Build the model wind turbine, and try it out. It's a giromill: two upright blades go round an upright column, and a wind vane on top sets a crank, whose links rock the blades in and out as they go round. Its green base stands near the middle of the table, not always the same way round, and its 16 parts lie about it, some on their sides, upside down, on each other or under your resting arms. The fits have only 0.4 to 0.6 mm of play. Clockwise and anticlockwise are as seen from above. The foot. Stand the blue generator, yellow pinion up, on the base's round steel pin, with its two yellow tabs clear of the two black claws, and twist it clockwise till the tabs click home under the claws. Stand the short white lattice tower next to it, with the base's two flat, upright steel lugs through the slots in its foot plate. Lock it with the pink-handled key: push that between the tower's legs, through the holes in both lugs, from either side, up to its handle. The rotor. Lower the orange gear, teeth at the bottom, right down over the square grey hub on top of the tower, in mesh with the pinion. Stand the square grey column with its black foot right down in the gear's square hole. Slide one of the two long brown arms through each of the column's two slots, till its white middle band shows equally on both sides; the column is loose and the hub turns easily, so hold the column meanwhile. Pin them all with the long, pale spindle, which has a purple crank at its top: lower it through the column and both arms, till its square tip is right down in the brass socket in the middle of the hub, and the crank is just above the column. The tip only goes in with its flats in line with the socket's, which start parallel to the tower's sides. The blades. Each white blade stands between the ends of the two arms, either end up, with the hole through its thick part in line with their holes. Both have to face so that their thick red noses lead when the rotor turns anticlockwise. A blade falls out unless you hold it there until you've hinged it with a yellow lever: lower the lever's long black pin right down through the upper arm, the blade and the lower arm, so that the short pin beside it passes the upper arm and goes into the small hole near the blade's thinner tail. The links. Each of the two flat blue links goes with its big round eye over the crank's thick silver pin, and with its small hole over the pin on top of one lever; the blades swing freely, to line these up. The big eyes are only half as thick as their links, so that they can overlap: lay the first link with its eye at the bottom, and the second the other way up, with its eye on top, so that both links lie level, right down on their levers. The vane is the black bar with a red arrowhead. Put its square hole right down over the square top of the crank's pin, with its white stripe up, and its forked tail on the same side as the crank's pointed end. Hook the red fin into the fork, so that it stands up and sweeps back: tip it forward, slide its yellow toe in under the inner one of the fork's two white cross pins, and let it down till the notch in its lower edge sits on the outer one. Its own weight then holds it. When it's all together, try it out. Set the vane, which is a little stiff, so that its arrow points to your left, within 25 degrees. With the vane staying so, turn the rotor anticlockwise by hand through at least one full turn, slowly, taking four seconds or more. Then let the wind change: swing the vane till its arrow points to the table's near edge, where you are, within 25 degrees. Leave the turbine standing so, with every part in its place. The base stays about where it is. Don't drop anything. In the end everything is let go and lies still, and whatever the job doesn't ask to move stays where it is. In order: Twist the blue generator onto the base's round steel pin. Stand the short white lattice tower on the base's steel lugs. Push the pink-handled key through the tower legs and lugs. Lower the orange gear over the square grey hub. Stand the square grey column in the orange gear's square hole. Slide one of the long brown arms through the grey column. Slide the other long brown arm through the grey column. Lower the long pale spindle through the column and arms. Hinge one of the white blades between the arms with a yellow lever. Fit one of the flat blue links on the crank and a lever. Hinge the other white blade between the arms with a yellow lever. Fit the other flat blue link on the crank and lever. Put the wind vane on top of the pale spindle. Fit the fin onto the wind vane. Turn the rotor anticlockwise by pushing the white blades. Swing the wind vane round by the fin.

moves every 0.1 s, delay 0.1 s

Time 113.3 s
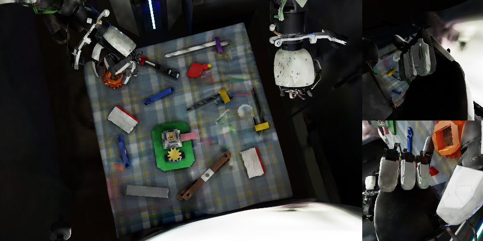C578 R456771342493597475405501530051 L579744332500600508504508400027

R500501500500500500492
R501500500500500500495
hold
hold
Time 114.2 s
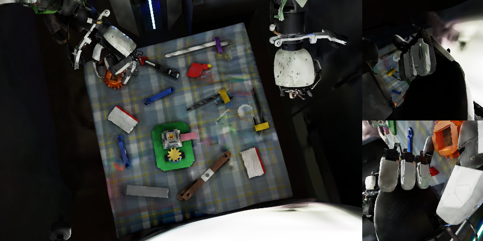C578 R456771342493596475405501530047 L579744332500600508504508400027

hold
hold
hold
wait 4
R500486500
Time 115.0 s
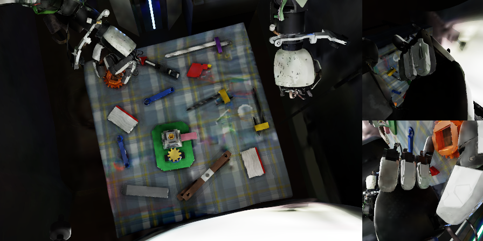C578 R456771342494596474405502530047 L579744332500600508504508400027

R500472500
R486462501501500504490
R472456497501500508490
R463470494503499513490
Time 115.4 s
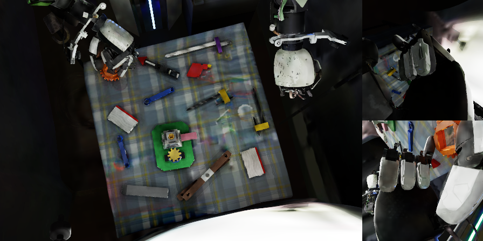C578 R452763346489598484405494530042 L579744332500600508504508400027

R462484491504498516490
R474495487507496515490
R487501485509494513490
R508497477506492506490
